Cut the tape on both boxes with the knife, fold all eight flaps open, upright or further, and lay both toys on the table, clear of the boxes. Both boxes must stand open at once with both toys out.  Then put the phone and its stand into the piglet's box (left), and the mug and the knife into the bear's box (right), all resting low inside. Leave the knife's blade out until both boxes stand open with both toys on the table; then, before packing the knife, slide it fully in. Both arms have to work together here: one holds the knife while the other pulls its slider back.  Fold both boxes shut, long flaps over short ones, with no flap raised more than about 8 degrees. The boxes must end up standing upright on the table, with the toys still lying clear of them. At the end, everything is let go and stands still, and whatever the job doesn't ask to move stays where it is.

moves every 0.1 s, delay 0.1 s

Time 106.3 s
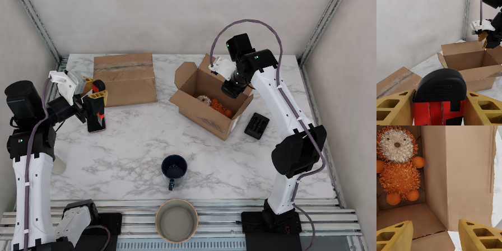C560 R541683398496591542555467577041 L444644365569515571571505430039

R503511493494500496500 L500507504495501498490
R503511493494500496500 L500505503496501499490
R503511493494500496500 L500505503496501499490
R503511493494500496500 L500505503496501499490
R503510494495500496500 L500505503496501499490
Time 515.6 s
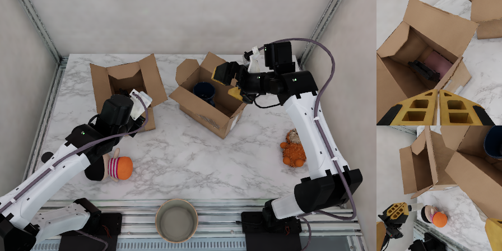C560 R525656379426556537562578505091 L460677368516558580580540455000

L492524501500495500500
L494532507500496501500
L498531509501498500500
L497525515
L497519520501499500500
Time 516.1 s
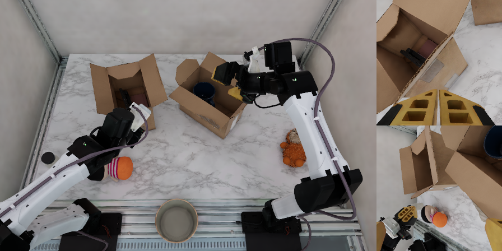C560 R525656379426556537562578505091 L458687365514560579580540455000

L498506527502500499500
L500499530
L501494530503503500500
L502487531504503499500
L501489531504503499500
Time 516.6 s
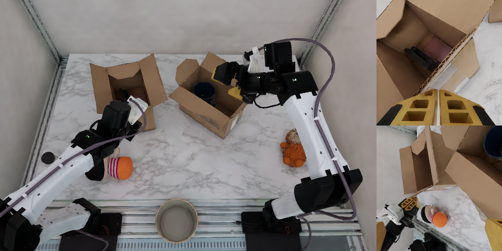C560 R525656379426556537562578505091 L454690373511560579582540458000

L500493531504503499500
L500500530503503499500
L500503530503503499500
L501502531503504499500
L500499532504504499500
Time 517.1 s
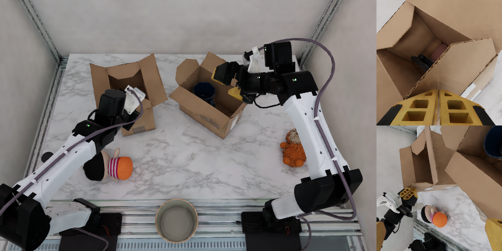C560 R525656379426556537562578505091 L452690382511560579582540459000

L500503530504503500500
L500509528503503500500
L501517522502503500500
L501521518502503500500
L502520513503503500500
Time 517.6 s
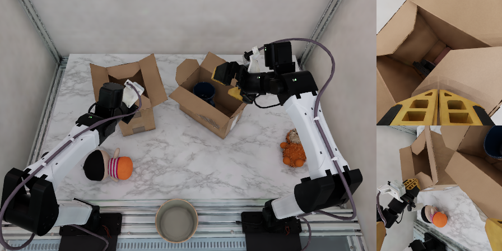C560 R525656379426556537562578505091 L450694390511560579582540458000

L502522509502503500500
L502523506
L501521504
L501518503
L501516503
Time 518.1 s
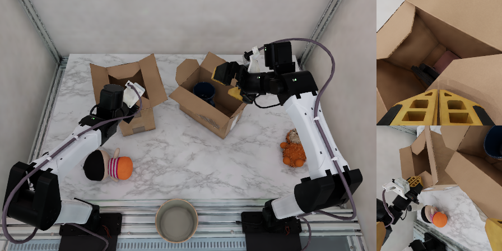C560 R525656379426556537562578505091 L450697392512558581581541458000

L501516502
L500516502
L500503500
L499490498497501501500
L499481498497501501500
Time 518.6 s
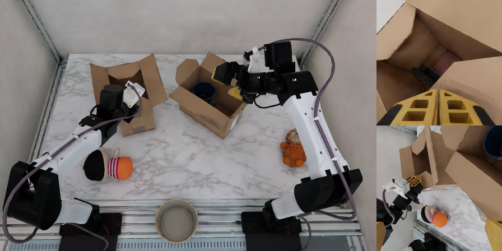C560 R525656379426556537562578505091 L450697392513557581581541459000

L499472498
L499470497
L498472494
L499485495
L500497496498500501500
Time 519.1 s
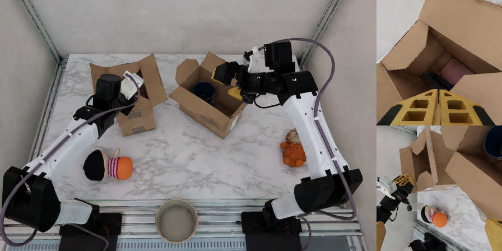C560 R525656379426556537562578505091 L450685393513557581581541459000

L500505496
L500506496
L499505497
L500505497
L500505497
L500505497
L500505497
L500505497
L500505497
L500504498
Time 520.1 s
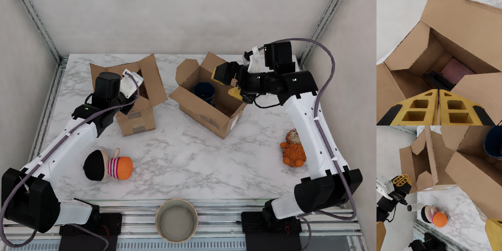C560 R525656379426556537562578505091 L450684393513558581581541458000

L500504498
L500503498
L500503498
L500503499
L500503499
L500503499
L500503499
L500503499
L500503499
L499503499
L499503499
L499503499
L499503499
L499503499
L499503499
L499502499
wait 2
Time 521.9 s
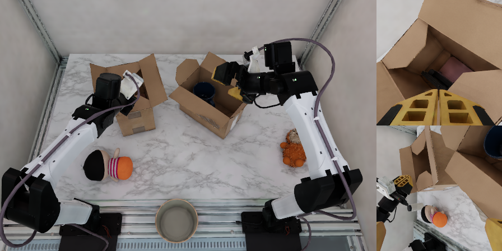C560 R525656379426556537562578505091 L450685392513559580581541458000

hold
L489496509497507503500
L478492517495515506500
L468486521495520508500
L467483521496524508500
L481492511495524507500
